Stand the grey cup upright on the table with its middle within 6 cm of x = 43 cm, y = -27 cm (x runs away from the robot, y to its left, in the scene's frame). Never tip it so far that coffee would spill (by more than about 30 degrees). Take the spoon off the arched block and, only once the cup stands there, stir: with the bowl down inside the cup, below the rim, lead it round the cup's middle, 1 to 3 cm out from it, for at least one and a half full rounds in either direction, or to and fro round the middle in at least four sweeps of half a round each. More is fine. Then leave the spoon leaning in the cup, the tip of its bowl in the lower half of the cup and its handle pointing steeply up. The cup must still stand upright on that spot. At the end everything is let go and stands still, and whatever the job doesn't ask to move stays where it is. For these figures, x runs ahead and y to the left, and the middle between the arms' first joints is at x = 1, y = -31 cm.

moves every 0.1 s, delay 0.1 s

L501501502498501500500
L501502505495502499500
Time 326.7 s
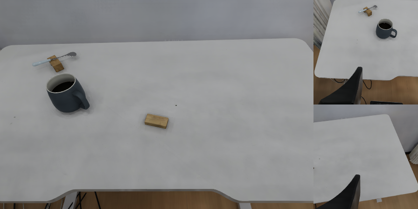C550 R582527279507564576599504487100 L422528270495567574600502505100

L503505512489503498500
L504507519484504498500
L506510529480504499500
L508512536477503500500
L511516544477500502500
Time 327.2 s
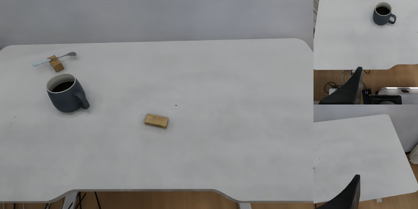C550 R582527279507564576599504487100 L423533277499584554600501499100

L513519550478497504500
L514523557483492506500
L515525561486490507500
L516530564492488506500
L517533566496486505500
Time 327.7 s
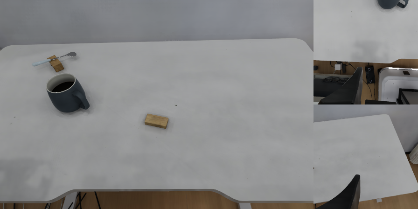C550 R582527279507564576599504487100 L428543298488596527599510507100

L517537567501485503500
L516539567503484501500
L515541566506484499500
L514544565507484498500
L511547560508483496500
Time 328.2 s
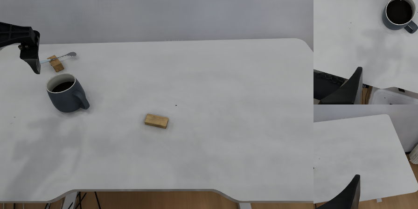C550 R582527279507564576599504487100 L433559322480595523596514526100

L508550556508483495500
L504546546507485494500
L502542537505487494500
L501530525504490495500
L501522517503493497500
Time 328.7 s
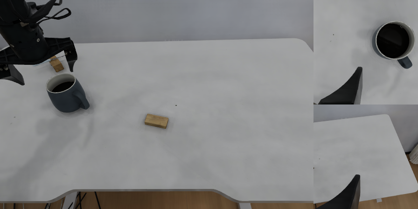C550 R582527279507564576599504487100 L434580341480594526588505547100

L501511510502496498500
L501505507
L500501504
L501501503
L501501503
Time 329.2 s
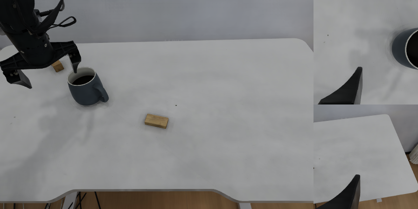C550 R582527279507564576599504487100 L434583342480594527587504550100

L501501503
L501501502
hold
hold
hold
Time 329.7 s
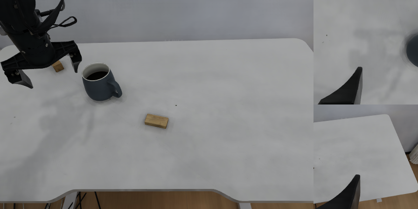C550 R582527279507564576599504487100 L434583343481594527586503550100

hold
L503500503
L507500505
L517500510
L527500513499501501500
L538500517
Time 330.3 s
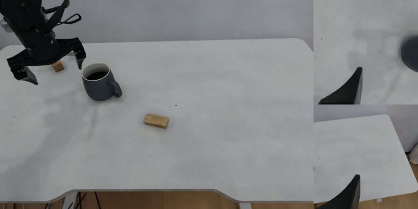C550 R582527279507564576599504487100 L439583348481594530587502549100

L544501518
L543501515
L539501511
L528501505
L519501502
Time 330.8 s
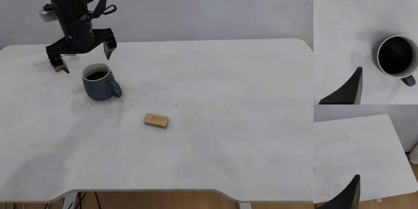C550 R582527279507564576599504487100 L454583356481594530587502548100

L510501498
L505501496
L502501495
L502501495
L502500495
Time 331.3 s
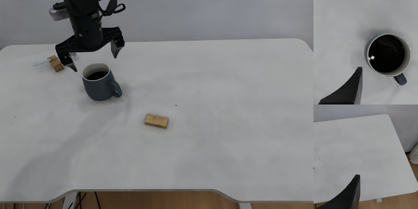C550 R582527279507564576599504487100 L457583357481594529587503549100

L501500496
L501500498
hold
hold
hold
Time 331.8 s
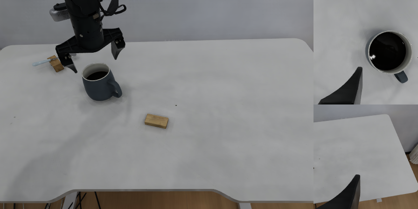C550 R582527279507564576599504487100 L457583356480594528587504549100

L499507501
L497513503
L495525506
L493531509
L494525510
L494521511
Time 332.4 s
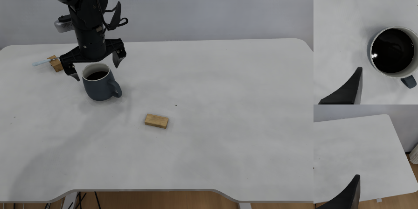C550 R582527279507564576599504487100 L456591356479595525587505550100

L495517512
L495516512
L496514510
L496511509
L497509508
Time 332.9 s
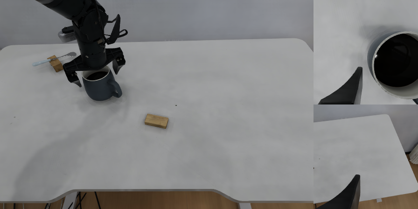C550 R582527279507564576599504487100 L455599358479594526586505550100

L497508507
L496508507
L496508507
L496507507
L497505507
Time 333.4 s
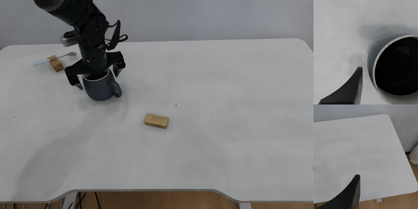C550 R582527279507564576599504487100 L454603359479594526586505550100

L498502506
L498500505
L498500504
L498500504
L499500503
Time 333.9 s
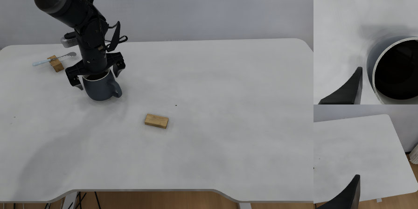C550 R582527279507564576599504487100 L454603360480594526587505550100

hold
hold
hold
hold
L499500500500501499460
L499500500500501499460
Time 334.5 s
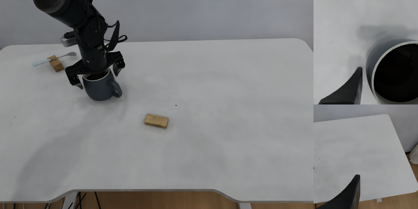C550 R582527279507564576599504487100 L453603361480594527587504550090

L500500499500501500460
L501500499500500500460
L500500499500500500460
L500499499
L500498499
L500493499
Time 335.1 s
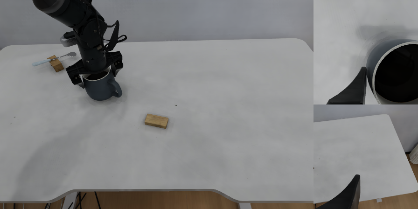C550 R582527279507564576599504487100 L453603361481594528587503550090

L501488499
L508480498500503500490
L515472499500505500490
L530467499501510499490
L542462501502514499490
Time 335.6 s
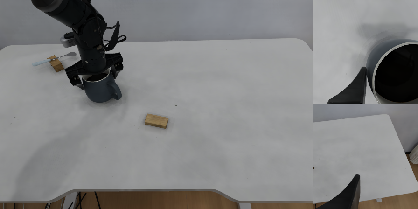C550 R582527279507564576599504487100 L455602358481595525589505546090

L557466502504519498490
L566471501504522498490
L568480502504522498490
L566488501504521498490
L553498501503517498490
